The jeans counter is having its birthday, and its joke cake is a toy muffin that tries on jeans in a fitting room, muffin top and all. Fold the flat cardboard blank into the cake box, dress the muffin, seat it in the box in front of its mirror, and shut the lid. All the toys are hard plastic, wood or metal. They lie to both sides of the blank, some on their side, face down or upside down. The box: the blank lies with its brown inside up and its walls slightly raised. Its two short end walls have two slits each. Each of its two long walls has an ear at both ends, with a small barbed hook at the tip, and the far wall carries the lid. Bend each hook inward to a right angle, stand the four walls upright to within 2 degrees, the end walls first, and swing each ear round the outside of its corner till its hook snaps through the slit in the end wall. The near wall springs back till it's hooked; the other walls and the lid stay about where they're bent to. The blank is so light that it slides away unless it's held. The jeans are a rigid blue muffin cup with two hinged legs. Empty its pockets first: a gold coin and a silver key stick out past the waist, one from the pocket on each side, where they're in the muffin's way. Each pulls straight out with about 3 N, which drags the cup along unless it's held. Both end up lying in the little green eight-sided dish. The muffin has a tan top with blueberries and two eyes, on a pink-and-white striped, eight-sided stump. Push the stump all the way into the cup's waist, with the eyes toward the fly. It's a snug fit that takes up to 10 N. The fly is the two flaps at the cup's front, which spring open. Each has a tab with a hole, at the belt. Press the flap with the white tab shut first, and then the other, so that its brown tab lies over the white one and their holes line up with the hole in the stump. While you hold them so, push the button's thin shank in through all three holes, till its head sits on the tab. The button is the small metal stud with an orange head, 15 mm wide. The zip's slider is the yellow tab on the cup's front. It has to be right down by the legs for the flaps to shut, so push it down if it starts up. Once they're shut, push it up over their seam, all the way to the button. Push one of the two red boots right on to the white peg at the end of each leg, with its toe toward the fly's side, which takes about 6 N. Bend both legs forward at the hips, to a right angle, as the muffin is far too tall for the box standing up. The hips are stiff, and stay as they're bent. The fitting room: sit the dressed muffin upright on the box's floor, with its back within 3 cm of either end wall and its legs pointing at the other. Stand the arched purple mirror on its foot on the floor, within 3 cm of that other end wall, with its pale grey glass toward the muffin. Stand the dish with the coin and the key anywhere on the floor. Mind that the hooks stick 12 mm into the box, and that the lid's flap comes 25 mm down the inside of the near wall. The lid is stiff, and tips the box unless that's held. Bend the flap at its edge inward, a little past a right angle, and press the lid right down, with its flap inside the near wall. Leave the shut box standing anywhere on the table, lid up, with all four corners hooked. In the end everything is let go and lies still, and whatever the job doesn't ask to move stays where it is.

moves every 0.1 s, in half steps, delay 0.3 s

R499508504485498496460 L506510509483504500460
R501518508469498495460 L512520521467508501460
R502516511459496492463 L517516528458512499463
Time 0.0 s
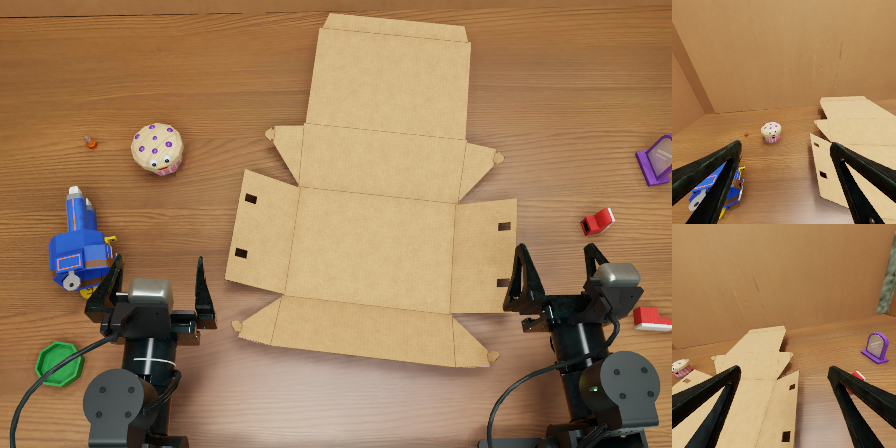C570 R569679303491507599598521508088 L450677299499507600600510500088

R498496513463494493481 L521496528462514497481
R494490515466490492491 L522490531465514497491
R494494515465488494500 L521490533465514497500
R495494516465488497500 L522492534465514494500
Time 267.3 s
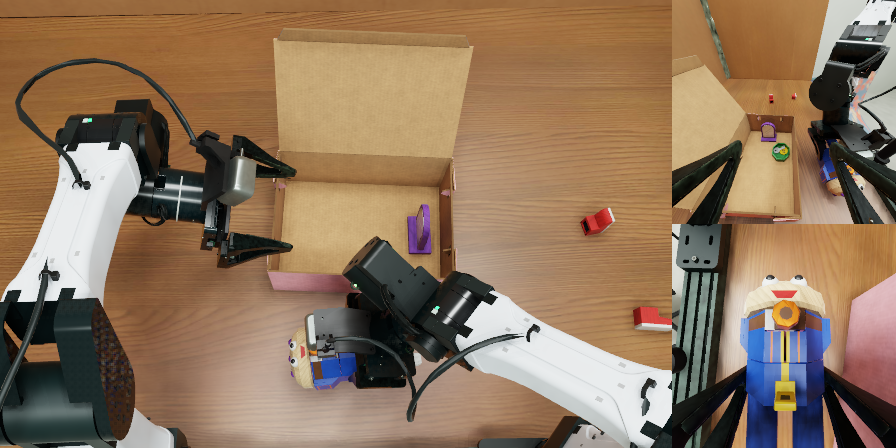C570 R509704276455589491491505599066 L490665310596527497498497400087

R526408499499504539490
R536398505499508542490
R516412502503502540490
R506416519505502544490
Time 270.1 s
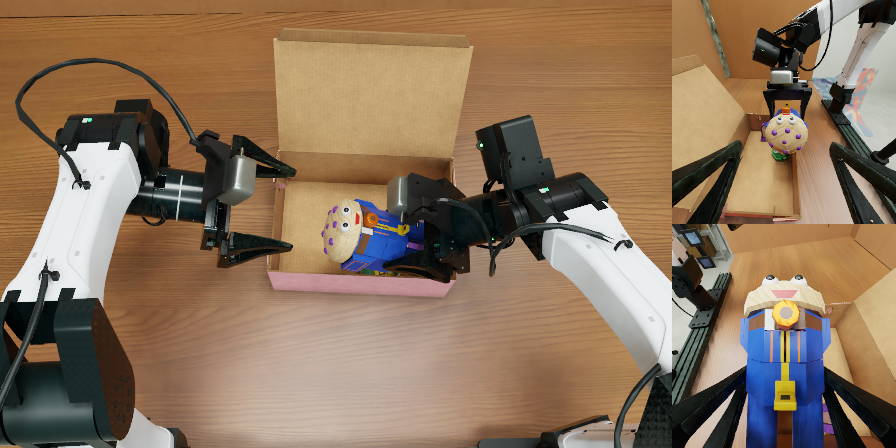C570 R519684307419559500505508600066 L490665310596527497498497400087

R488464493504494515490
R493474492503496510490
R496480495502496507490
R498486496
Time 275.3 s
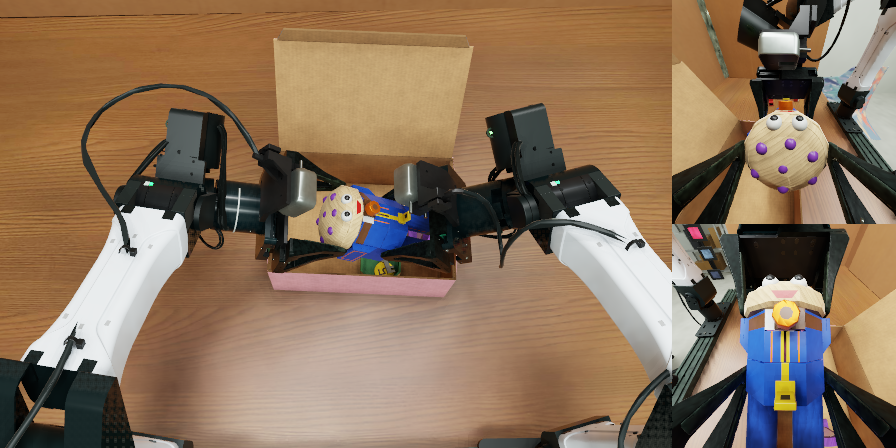C570 R517676308413550499501503600066 L505669309596528499500497400077

R505510496496502495500 L503476500504506491490
R505508496 L503476502507506490490
R504508498 L504474505509506492490
R523496500 L502476507508504493490
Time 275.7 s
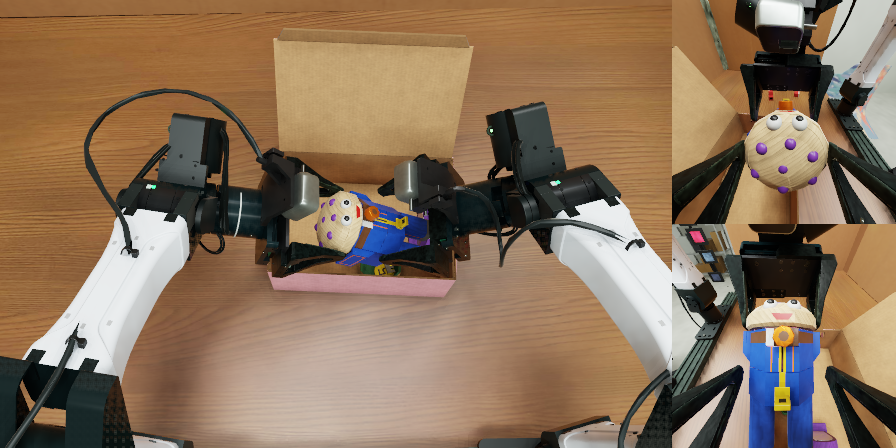C570 R516675308412548499500503600083 L505672308595532500502494400077

R543486499 L502484504506502495490
R537480507508500499500 L502496501
R530474510515498504500
R528474503514496505500 L498504499
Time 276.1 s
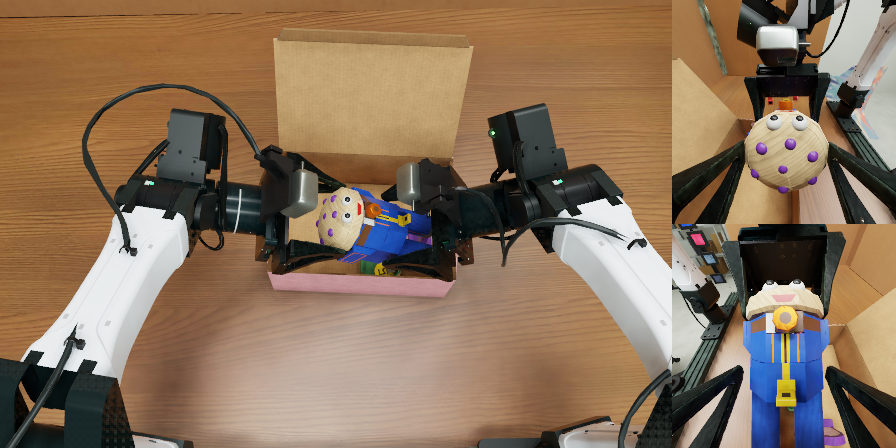C570 R519676307413550498502509600083 L505669308596529499500496400077

R524474501510496507500 L498504499
R515474504511498516500 L500504500
R508478503510500523500 L500504500
R508480499506502529500 L498504499
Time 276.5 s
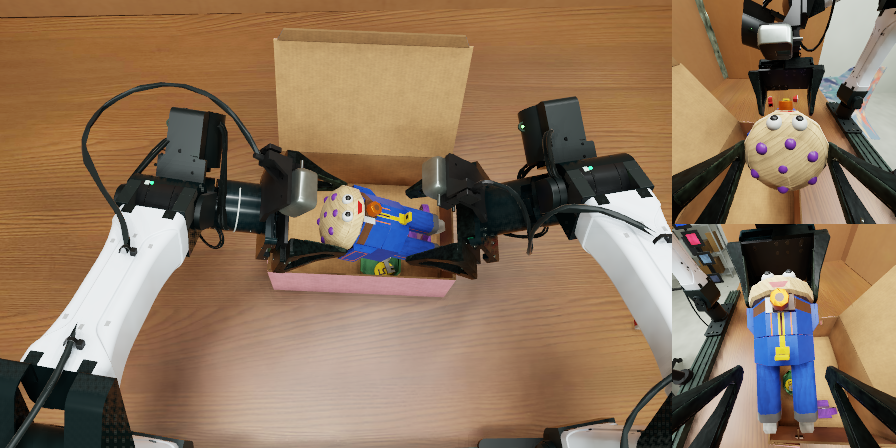C570 R525674308414551500505509600083 L505668308596528498499498400077

R507488488499504532500 L498504499
R505492486495504534500 L498504499
R506492485491506533500 L498504499
R508490483488506533500 L500504497
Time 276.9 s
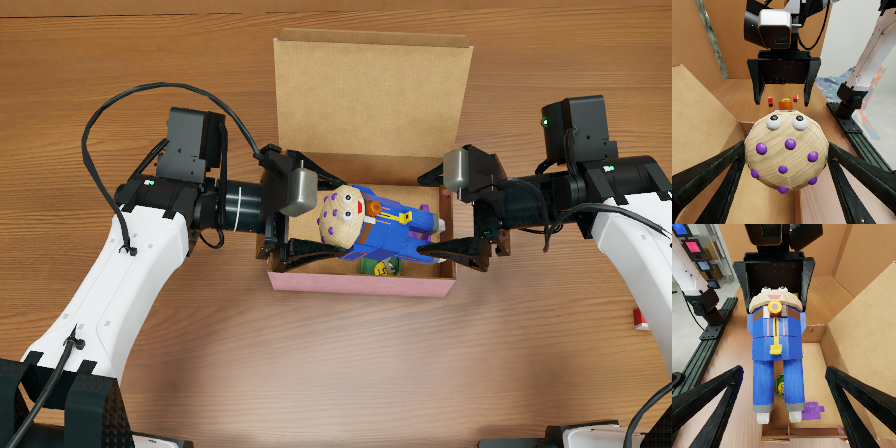C570 R528670310410543505506502600083 L505668308596528499499498400077

R509492482485506534500 L501504498
R507492480482504534500 L500504497
R508496479478504533500 L498504499
R504502478474500525500 L498504499
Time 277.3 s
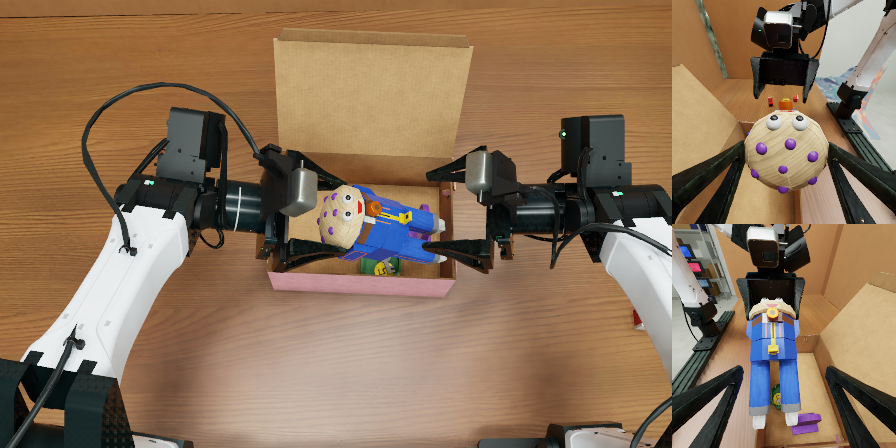C570 R529668311405529511511499599083 L505668308596528499499498400077

R502506477468498516500 L500504500
R499510482476498509500
R500510487486498505500
R500512487489498504500
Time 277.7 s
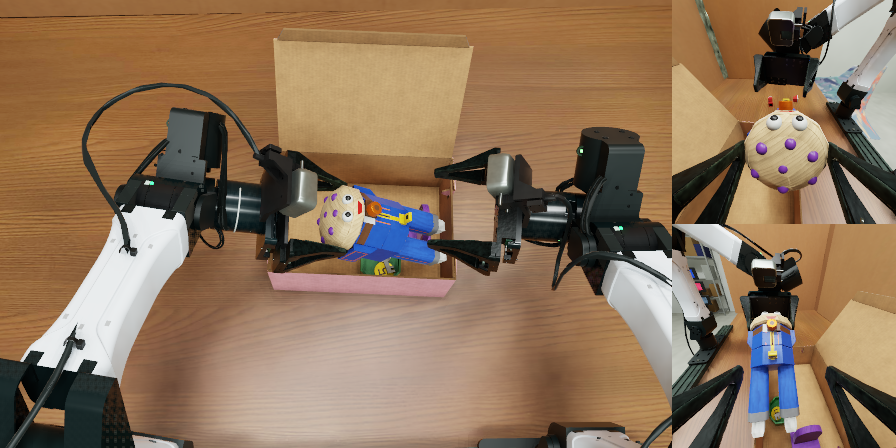C570 R530666310402515514514501599083 L505669308596528498499498400077

R501512488492498504500
R502510491
R501506496
hold
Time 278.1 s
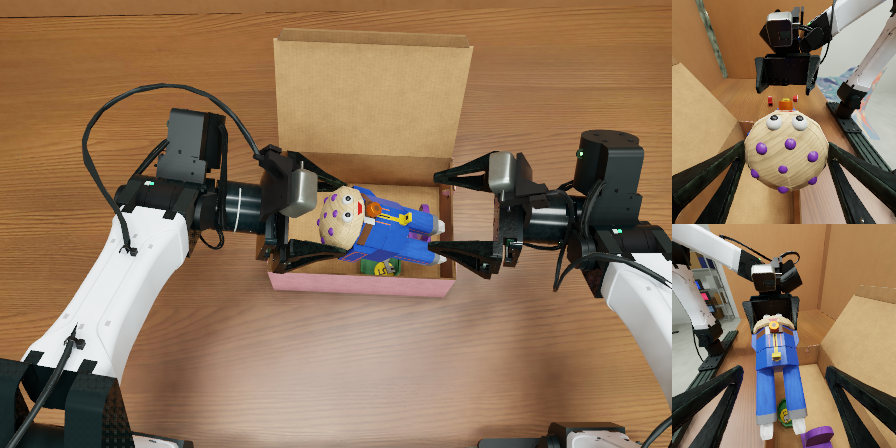C570 R530666309402514512513508599083 L505669308596528498499497400077

hold
hold
hold
hold
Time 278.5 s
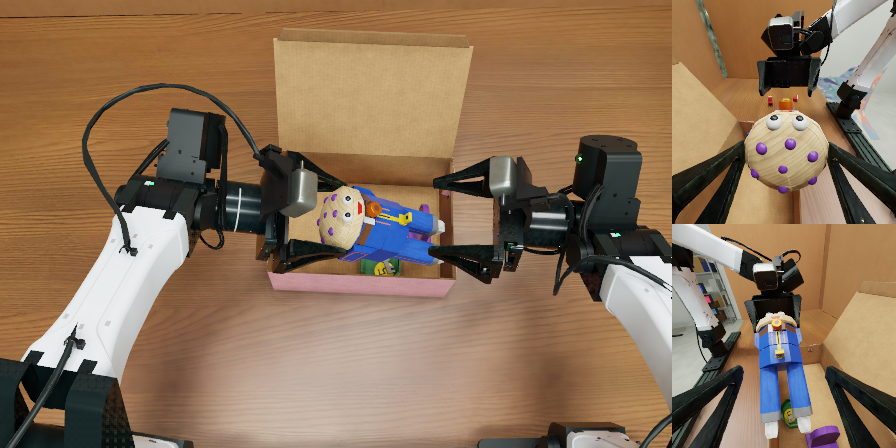C570 R530667308401513512513510599083 L505669308596528498499497400077

R500500500501500498460
R500500500501500498460
R499500502501500498460
R500498503503500500460
R500498503503500500468
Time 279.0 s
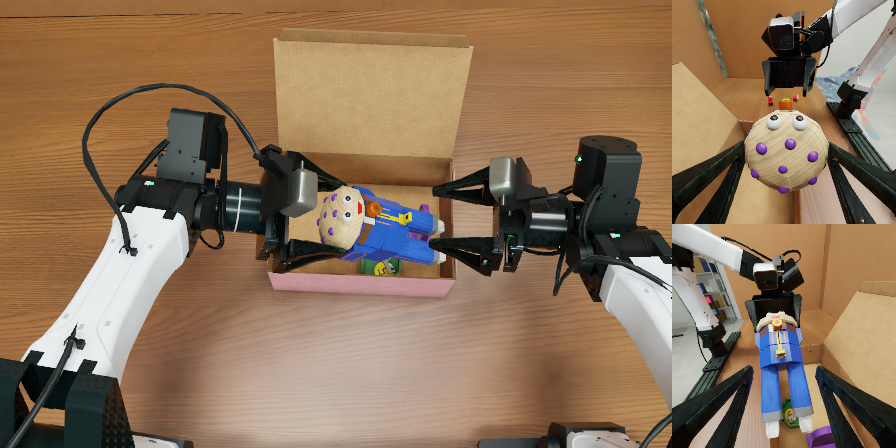C570 R530667308401513511513510599054 L505669308596528499499497400077

R500498503503500500490
hold
hold
hold
